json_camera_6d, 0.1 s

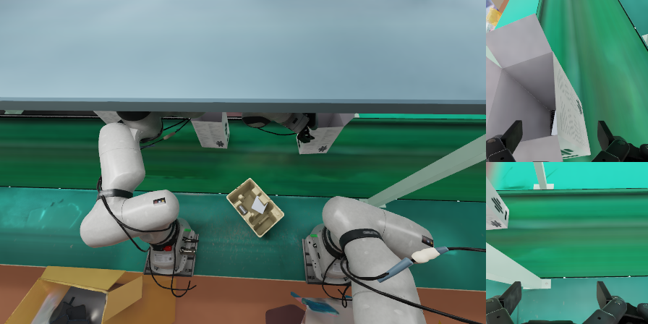R 707 42 509, 8 -5 100, 100 4 -8, 89. L 305 -145 832, 73 17 66, -7 98 -17, 89. Camera 901, -4 -47 -88
{"right": {"position": [0.707, 0.042, 0.509], "rotation": [0.031, -0.998, -0.050, 0.996, 0.036, -0.082], "gripper": 0.089}, "left": {"position": [0.305, -0.145, 0.832], "rotation": [0.679, -0.073, -0.731, -0.073, 0.983, -0.166], "gripper": 0.089}}

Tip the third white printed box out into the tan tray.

{"right": {"position": [0.707, 0.042, 0.509], "rotation": [0.031, -0.998, -0.050, 0.996, 0.035, -0.082], "gripper": 0.089}, "left": {"position": [0.329, -0.151, 0.825], "rotation": [0.701, -0.107, -0.705, -0.076, 0.972, -0.222], "gripper": 0.089}}
